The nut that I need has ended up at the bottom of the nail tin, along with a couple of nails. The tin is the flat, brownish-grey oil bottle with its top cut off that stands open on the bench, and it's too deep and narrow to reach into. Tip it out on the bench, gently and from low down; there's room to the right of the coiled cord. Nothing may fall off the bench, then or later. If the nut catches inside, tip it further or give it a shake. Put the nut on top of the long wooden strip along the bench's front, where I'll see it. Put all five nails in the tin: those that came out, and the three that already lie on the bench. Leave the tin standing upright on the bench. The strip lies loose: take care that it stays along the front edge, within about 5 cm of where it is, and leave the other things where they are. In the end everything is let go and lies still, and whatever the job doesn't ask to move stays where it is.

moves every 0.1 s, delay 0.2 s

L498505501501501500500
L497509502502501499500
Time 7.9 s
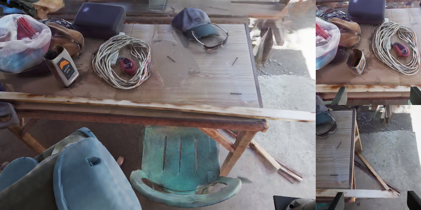C555 R622584364504587548600500491087 L405582387505586551599501488088

L490529507506504499500
L484545511510506498500
L478563514513509498500
L477566515515509497500
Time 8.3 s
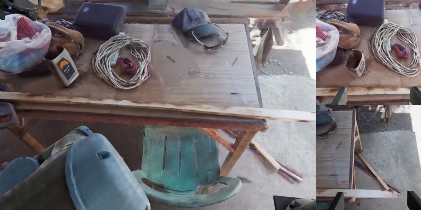C555 R622584364504587548600500491087 L403588389508584554599500485088

L476569515515509496500
L475569516515509496500
L475569516514510496500
L475570516514510496500
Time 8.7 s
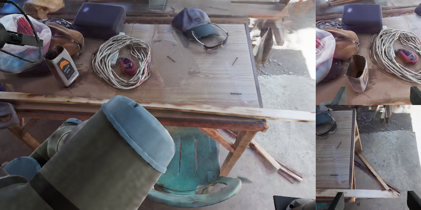C555 R622584364504587548600500491087 L393615395519571568596500473088

L475570515514509495500
L475570515515509494500
L478564514513509494500
L480558512512508495500
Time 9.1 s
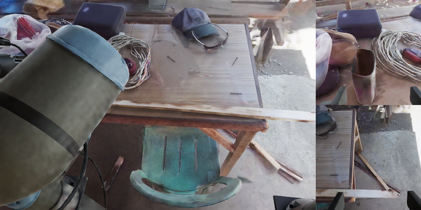C555 R622584364504587548600500491087 L384641401532556576592500462088

L487537508507505497500
L493521504504502498500
L498504502
L499502501
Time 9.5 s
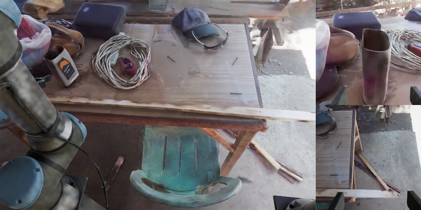C555 R622584364504587548600500491087 L379656404540546579589500455088

hold
hold
L503501502501498500500
L507503503501496500500
L513512513502496499500
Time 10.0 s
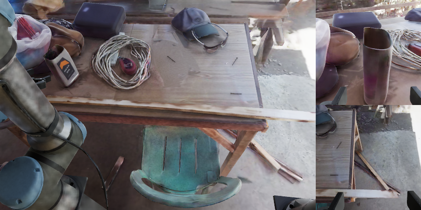C555 R622584364504587548600500491087 L379657404540546580589500455088

L515518523503497498500
L517526533504499497500
L517527535504500497500
L515525531504500498500
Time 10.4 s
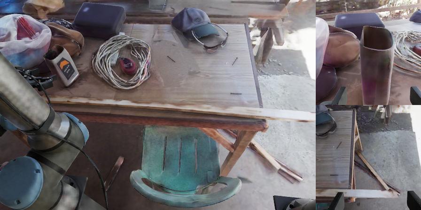C555 R622584364504587548600500491087 L383662411537542583591501459088

L513520526503500498500
L508511515
L504505508
L500501501500500500460
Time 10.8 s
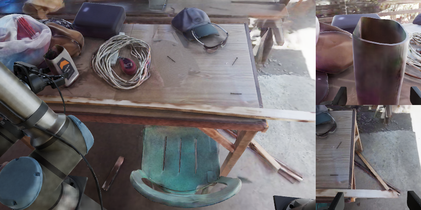C555 R622584364504587548600500491087 L388670421538538584591500459088

L500501501500500500460
L500501500500500500460
L500500501500500500460
L500500500500500500460
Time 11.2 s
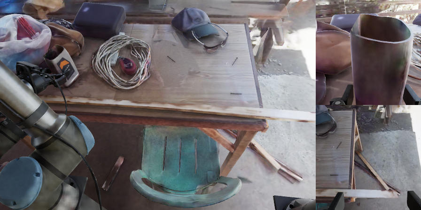C555 R622584364504587548600500491087 L388670421538538584591500459064

L500500500500500500460
L501500500500500500460
hold
L500495500
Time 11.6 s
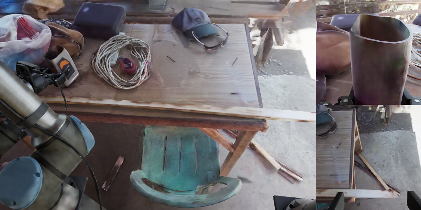C555 R622584364504587548600500491087 L388670421538538585591500459057

L500491500
L502470500499501500490
L504454500499502501490
L521442499493507505490
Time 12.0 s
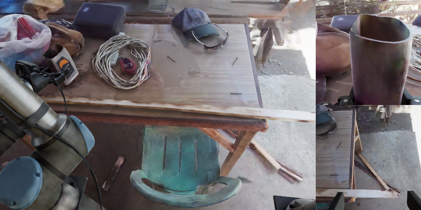C555 R622584364504587548600500491087 L388667421538538584591499459057

L520463499493506504490
L533460498489510507490
L545474497484514510490
L568472496478521516490
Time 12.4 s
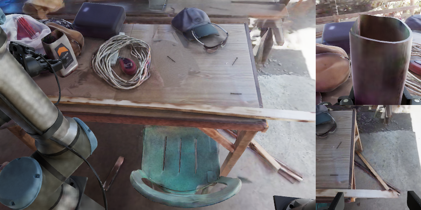C555 R622584364504587548600500491087 L395652421542547578588498453057

L574493495476523519490
L574497495477523520490
L573500495479523522490
L572501495480522523490
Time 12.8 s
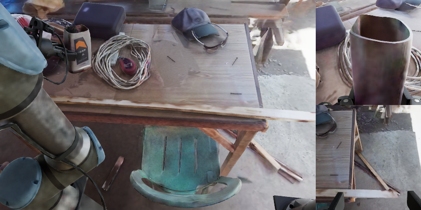C555 R622584364504587548600500491087 L420646419546575548572500431057

L572501495482522525490
L572501495484523525490
L572500495486523527490
L572501495487523527490
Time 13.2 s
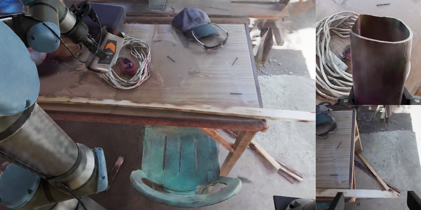C555 R622584364504587548600500491087 L446646417529594517550500413057

L572500496490522529490
L571501496491522529490
L571506497494522530490
L571512497495523530490
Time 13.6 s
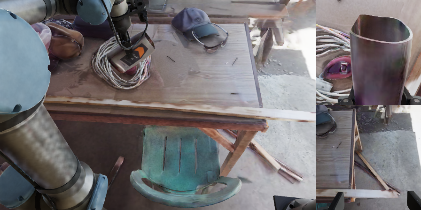C555 R622584364504587548600500491087 L471646415496600499523500403057

L571522497498523530490
L569526497500522530490
L557528498502518528490
L545526499503514526490
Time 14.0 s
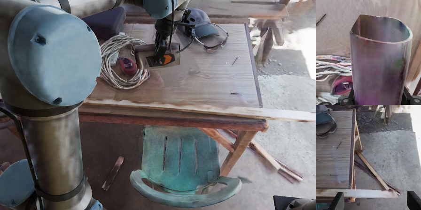C555 R622584364504587548600500491087 L497652414459591502495499400057

L523518500504508523490
L510511500504504522490
L499503500504501522490
L498500500504500522490
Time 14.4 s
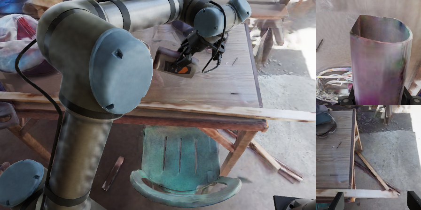C555 R622584364504587548600500491087 L508659414434574512482500402057

L495499501504500522490
L492498502504500522490
L490499502504500522490
L490498502504500522490
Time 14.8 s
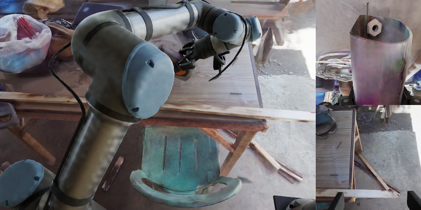C555 R622584364504587548600500491087 L506659415416553515482499402057

L490499502504500520490
L491499502504501519490
L494500501503501513490
L497500501502501508490
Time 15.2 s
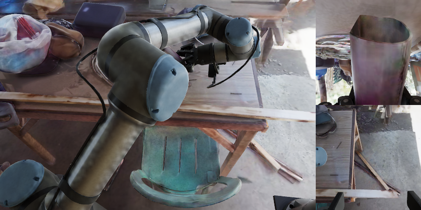C555 R622584364504587548600500491087 L502658415406529517482499402057

L512492498
L526485495
L511495498
L485510502
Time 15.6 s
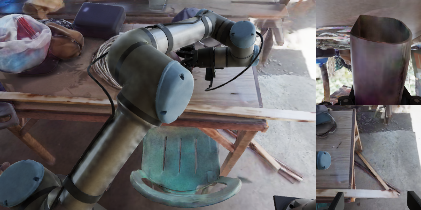C555 R622584364504587548600500491087 L505656415404522518482500402057

L489506501
L516487498
R493500504499496500500 L511492499
R487500507498493500500 L485511502
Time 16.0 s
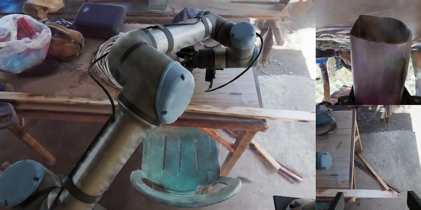C555 R622584364504587548600500491087 L505656415404522518482500402057

R470502517495484500500 L477514504
R458504523492477499500 L490502503
R447519530490471498500 L495494501499499494490
R445531530490470498500 L489493500498499490490
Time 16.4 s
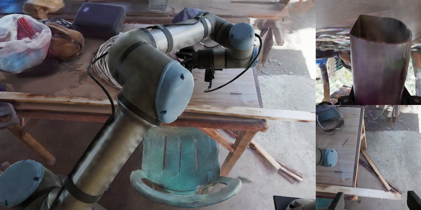C555 R614585369497590544600500508087 L501659416404522518482500402057

R445549530491470497460 L476486501496499477490
R445557530491470497460 L467480502495499469490
R445563530492470495460 L458476502493498461490
R445563530491470495468 L458476502494498461490
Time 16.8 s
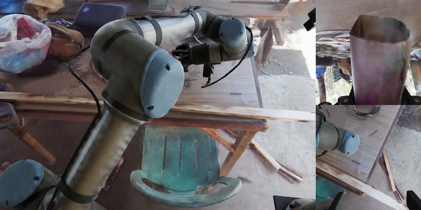C555 R594600380486595530590499544070 L494656416412545515483500401057

R445563530492470493484 L457482502494498459490
R446562530492470493492 L458487502494498459490
R445562531494470493500 L458494502494498459490
R446562531495470492500 L459497501495498460490
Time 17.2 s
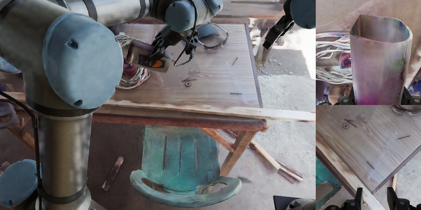C555 R574623391486598514567500574038 L479650416445583507486499401057

R446563531496470492500 L458498502496498459490
R447561531496470491500 L458498502496498459490
R451561529497472491500 L461498502496498462490
R454560527498474492500 L465498502496498465490
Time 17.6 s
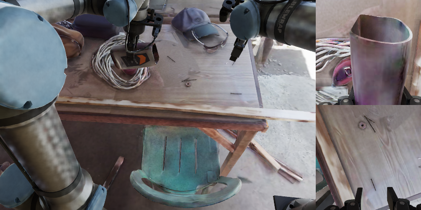C555 R555645402492600503535500594038 L464649417493600500488499401057

R469549518499483494500 L477498502498498477490
R481537511500490497500 L486498501499499486490
R494519504500497499500 L496499499500500496490
R498510501 L497498500
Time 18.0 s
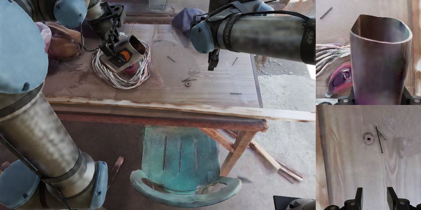C555 R543663409500600500511500599038 L455649417526597497490499400057

R500502500
hold
hold
hold
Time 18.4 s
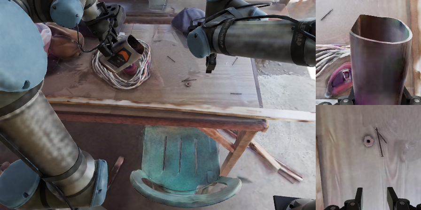C555 R542666409500600500510500600038 L454649417527596497490500401057

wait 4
R499500500500504500500
R497500500500507500500
R489504500500523500500
R482508499500535500500
R476519499500549500500
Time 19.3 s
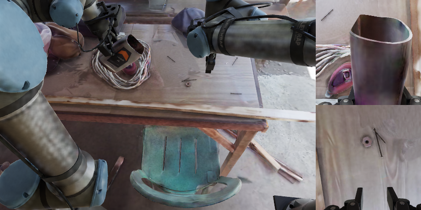C555 R541666409500600500519500598038 L454649417527596497490500401057

R475525499500552500500
R474532500500555500500
R474533499500555500500
R476533499500551500500
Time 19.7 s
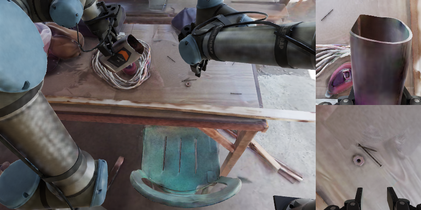C555 R532674409500600500574500567038 L454649417527596497490500401057

R478531499500546500500
R486523499500529500500
R492515499500517500500
R497506499500504500500
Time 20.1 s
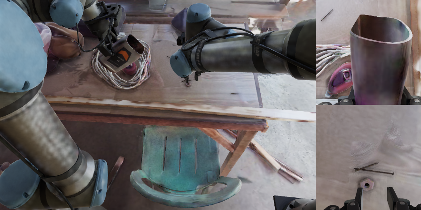C555 R524685409500600500599500515038 L454649417527596497490500401057

R499503499
hold
hold
hold
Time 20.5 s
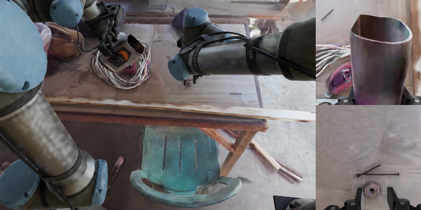C555 R524686409500600500599500512038 L454649417527596497490500401057

R499501499
R498501500
R497502500
R497502501
R497501501
R498500501
R499501501
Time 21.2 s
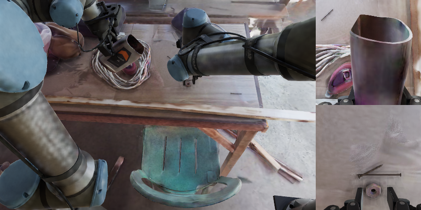C555 R523687409500600500599500512038 L454649417527596497490500401057

R499502500
R499502500
R499502500
R500503500
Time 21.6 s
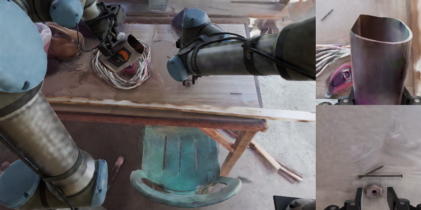C555 R523687409500600500599500512038 L454649417527596497490500401057

R500503500
R500503500
R500503500
R500503500
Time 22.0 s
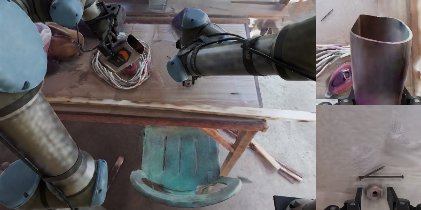C555 R523688409500600500599500512038 L454649417527596497490500401057

R500502499
R500502499
R500502499
hold
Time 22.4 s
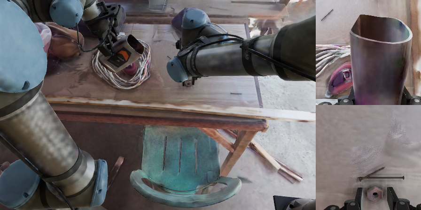C555 R523689409500600500599500512038 L454649417527596497490500401057

R500502500
R500502500
hold
R500501500
R500502500
hold
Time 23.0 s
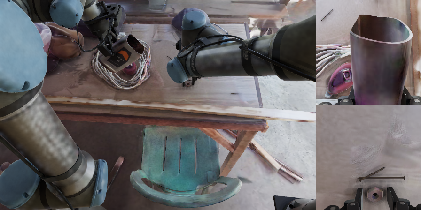C555 R523689409500600500599500512037 L454649417527596497490500401057

hold
R500501500
hold
R500501500
R500501500
R500501500
R500502500
R500500500
hold
R501499499
R500498500
